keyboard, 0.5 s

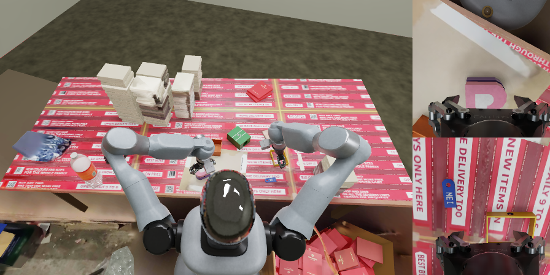R 388 1132 608, 25 97 3, -11 0 99, 91. L -41 1134 551, -5 99 11, -91 0 -41, 98. Camera 1192, -1 83 56, 100 2 0

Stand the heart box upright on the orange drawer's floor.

R> d2 f1
